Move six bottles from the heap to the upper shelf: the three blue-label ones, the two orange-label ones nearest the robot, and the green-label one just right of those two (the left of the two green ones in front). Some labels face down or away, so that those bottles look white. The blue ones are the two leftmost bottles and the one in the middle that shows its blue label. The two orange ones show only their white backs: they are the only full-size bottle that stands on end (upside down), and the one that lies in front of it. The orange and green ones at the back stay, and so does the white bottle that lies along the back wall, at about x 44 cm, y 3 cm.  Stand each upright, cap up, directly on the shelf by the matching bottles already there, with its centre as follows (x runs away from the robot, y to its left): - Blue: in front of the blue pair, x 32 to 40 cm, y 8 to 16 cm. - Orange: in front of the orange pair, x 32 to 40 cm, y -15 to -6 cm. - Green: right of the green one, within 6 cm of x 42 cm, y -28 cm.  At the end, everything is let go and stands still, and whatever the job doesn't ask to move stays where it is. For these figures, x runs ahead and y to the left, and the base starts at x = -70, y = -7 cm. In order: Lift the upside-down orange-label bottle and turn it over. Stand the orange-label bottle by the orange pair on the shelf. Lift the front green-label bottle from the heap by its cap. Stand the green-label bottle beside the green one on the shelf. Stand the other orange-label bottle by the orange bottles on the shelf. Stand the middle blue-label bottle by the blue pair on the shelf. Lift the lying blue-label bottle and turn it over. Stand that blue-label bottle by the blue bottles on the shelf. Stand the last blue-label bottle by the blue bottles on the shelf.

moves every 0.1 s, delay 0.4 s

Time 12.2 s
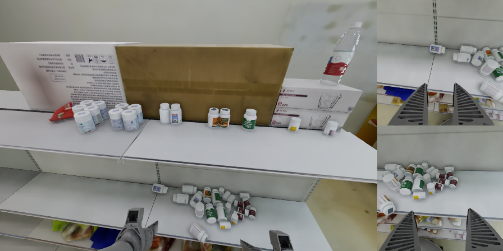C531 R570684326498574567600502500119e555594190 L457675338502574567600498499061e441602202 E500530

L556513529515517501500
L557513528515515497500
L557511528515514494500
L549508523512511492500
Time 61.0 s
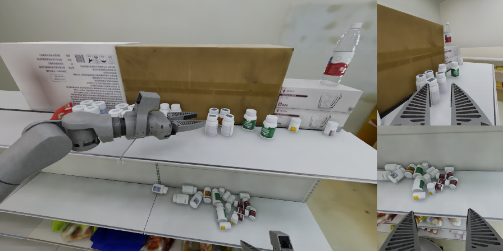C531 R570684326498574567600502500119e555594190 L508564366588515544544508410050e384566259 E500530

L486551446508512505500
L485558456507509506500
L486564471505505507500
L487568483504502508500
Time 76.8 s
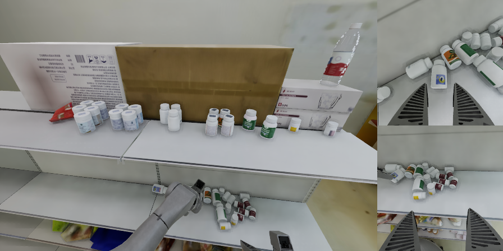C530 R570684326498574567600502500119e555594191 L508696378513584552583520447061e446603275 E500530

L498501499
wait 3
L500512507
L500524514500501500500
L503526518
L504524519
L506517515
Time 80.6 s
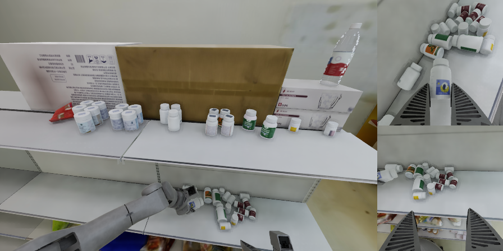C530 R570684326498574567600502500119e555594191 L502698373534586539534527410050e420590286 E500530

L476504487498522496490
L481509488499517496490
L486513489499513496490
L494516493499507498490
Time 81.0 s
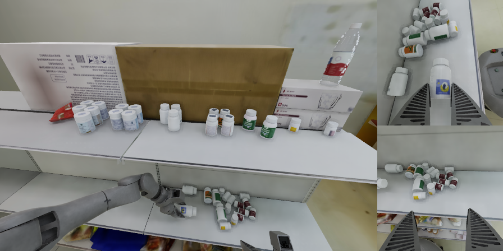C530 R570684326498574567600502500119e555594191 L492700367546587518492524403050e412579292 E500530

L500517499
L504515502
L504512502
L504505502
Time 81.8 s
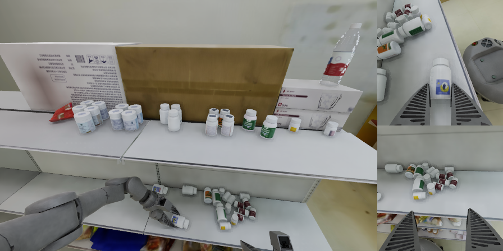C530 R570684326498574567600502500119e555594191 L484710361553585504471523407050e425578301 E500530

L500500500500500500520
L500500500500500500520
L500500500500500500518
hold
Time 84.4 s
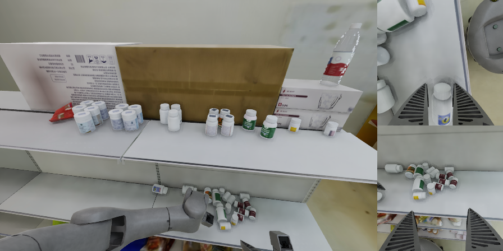C530 R570684326498574567600502500119e555594191 L499710357491596527470523408059e447586299 E500530

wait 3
L500500500500499500460
L500500500500500500460
L500500500500500500461
L500500500500500500463
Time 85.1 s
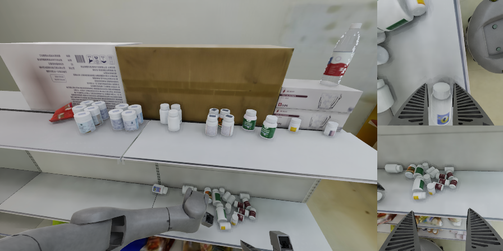C530 R570684326498574567600502500119e555594191 L498710357490596527470523407059e447586299 E500530

L500501500500500500463
L500500500500500500463
L500490497
L500479494
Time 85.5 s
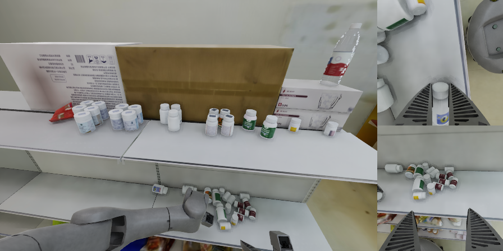C530 R570684326498574567600502500119e555594191 L498710357490596527470523407038e447586299 E500530

L499471492502501496490
L500467490504501491490
L497461479501502485490
L497457469497503480490e422487478
L495453462494503479490e423479472
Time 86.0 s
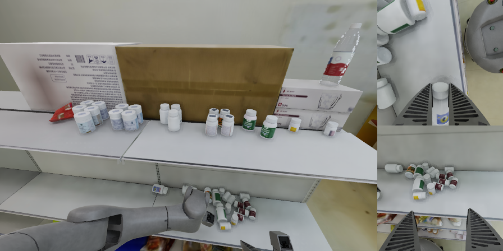C530 R570684326498574567600502500119e555594191 L499704355492596527470524408038e442585299 E500530

L493449461492503481490
L493448459491503483490
L494449457490503484490
L496448459490502485490
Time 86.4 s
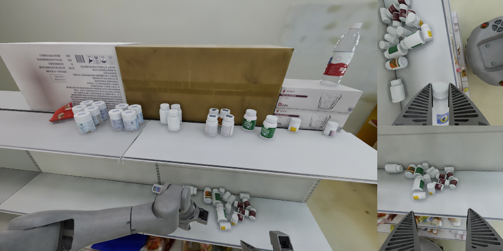C530 R570684326498574567600502500119e555594191 L502686346516595526474530408038e418582293 E500530

L496447462490501486490
L497444471490499487490
L498442479489498487490
L499440488490496488490
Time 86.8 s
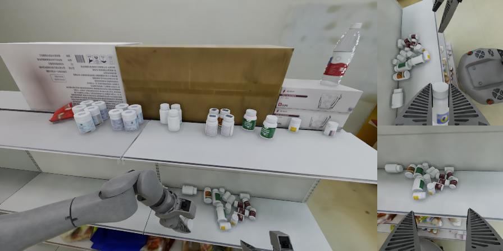C530 R570684326498574567600502500119e555594191 L501662331542590513478524405038e395570279 E500530

L498440493490495489490
L498439495491494489490
L497439498492492489490e493493479
L496441500493491490490e495501479
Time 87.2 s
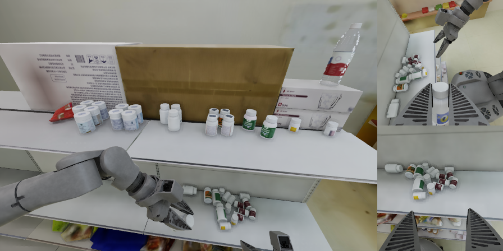C530 R570684326498574567600502500119e555594191 L501635322560580503485515402038e384557268 E500530

L498442496492491489490
L494440503494490489490
L491441507496490490490
L486443516498489489490
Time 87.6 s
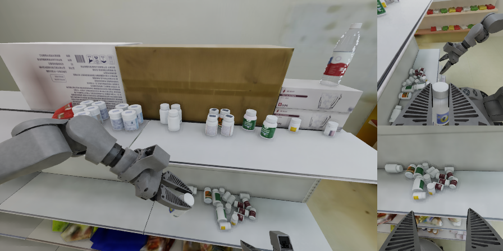C530 R570684326498574567600502500119e555594191 L501607322572569502496507400038e380550260 E500530

L482444524500488487490
L479455535501487487490
L477463545502486487490
L476476555504485488490
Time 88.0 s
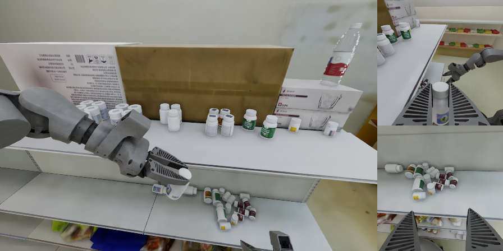C530 R570684326498574567600502500119e555594191 L497580325582557509510501401037e379552253 E500530

L476487560504484489490
L476495563504484490490
L475499564505484491490
L475502563505483492490
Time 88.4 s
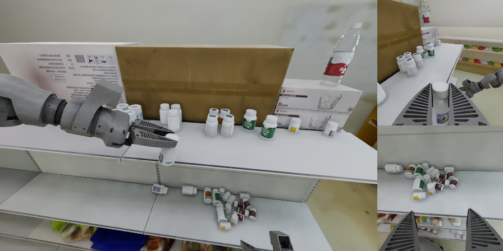C530 R570684326498574567600502500119e555594191 L488562341587542528530502404037e380559250 E500530

L476505560504483492490
L479507552502486493490
L482506544502488495490
L486504533502491496490
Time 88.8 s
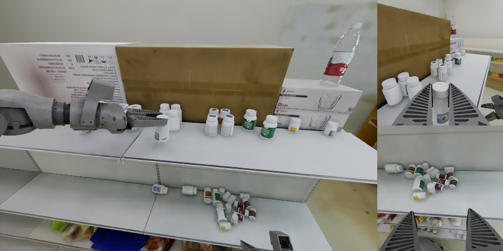C530 R570684326498574567600502500119e555594191 L477560367582528550551503414037e384568251 E500530

L491503523501494497490
L495501512501496498490
L498498504
hold
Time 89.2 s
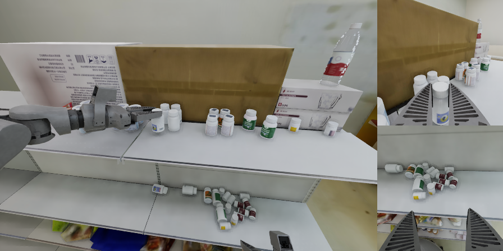C530 R570684326498574567600502500119e555594191 L469564387572520566567501426037e388575254 E500530

hold
hold
hold
hold
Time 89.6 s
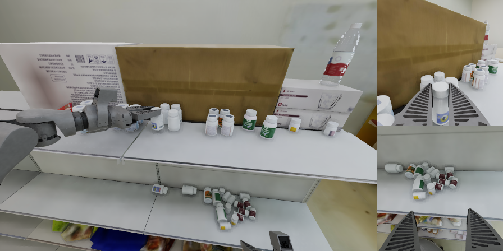C530 R570684326498574567600502500119e555594191 L467564391570518569570500429037e389577255 E500530

hold
L504504504500500500506
L508509508
L506510507
L502508505
L501506503
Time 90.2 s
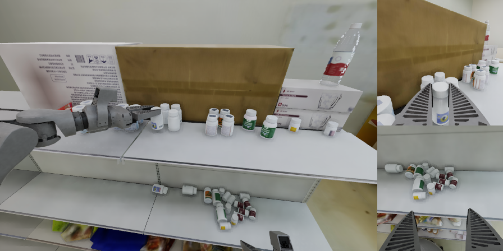C530 R570684326498574567600502500119e555594191 L467565392570518569570500429037e389578255 E500530

L501504501
L501502500500500500514
L500502499500500500514
L500502499499500500509
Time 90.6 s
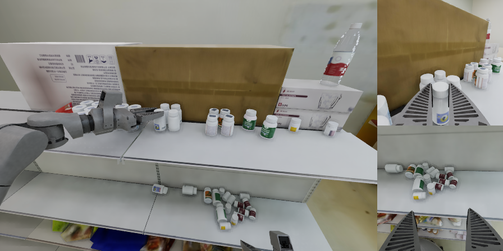C530 R570684326498574567600502500119e555594191 L469568394570518570571501429038e390579256 E500530

hold
hold
hold
hold
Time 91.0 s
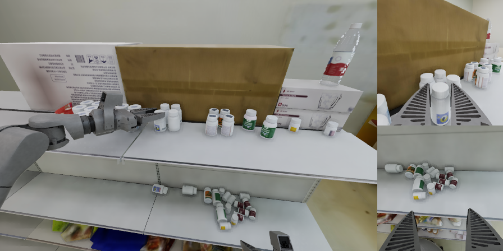C530 R570684326498574567600502500119e555594191 L469568394570518570571500429049e390579256 E500530

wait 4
L491496493
L482493485
L476498467500502501500
L473502453501502501500
L479512442502502501500
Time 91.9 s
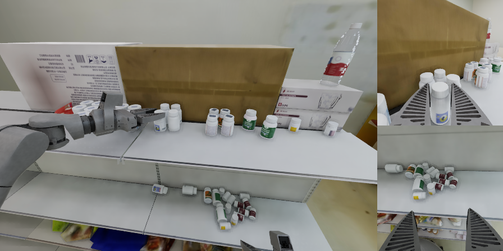C530 R570684326498574567600502500119e555594191 L468568394569518570571500429050e390579255 E500530

L486521435502503501500
L491529433502502502506
L493531434502501502506
L495533434501501503500
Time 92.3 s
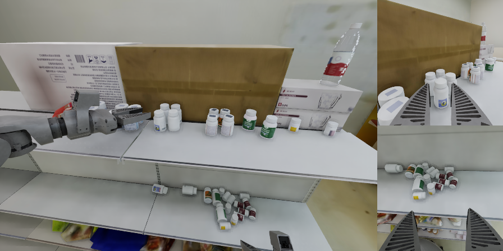C530 R570684326498574567600502500119e555594191 L457563380570516570571504429050e389578240 E500530

L495535436500500505500
L496545443497500506500
L497553450495500507500
L499560466494500508500
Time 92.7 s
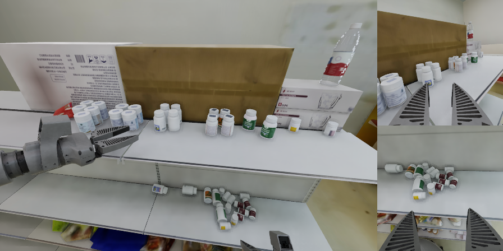C530 R570684326498574567600502500119e555594191 L452571354570515569569510428055e396581213 E500530

L501566479494501509500
L502568489494503509500e491488498
L502568495495504509500e484491508
L503568504496505511500
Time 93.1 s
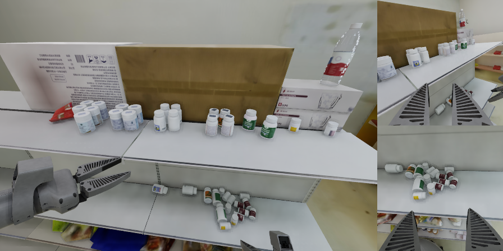C530 R570684326498574567600502500119e555594191 L451590334568524569567515428055e406577191 E500530

L503566512497505512500
L504560524499506513500
L505556533501507514500
L505550542503507515500
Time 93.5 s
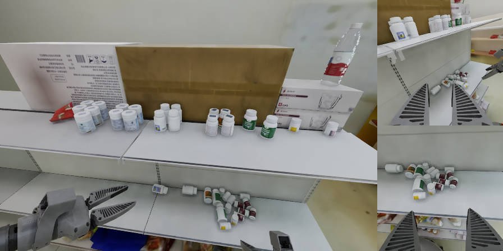C530 R570684326498574567600502500119e555594191 L452618330567538564562517424055e404575191 E500530

L505546546503507515500
L504544550504507516500
L503542552504507518500
L503540554504507519500
